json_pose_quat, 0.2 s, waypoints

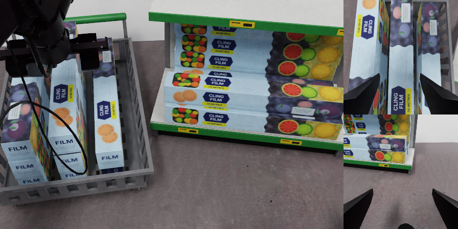R 240 -314 111, 97 -4 -26, -4 -100 -1, 92. L 502 165 195, 50 7 -86, 11 -99 -2, 63. Camera -48 18 617, 71 -6 -70, -8 -100 0
{"right": {"position": [0.240, -0.314, 0.111], "rotation": [0.008, 0.793, -0.019, 0.609], "gripper": 0.092}, "left": {"position": [0.502, 0.165, 0.195], "rotation": [0.022, -0.964, -0.049, -0.260], "gripper": 0.063}}

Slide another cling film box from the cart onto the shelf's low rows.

{"left": {"position": [0.518, 0.164, 0.183], "rotation": [0.015, -0.963, -0.045, -0.267], "gripper": 0.064}}
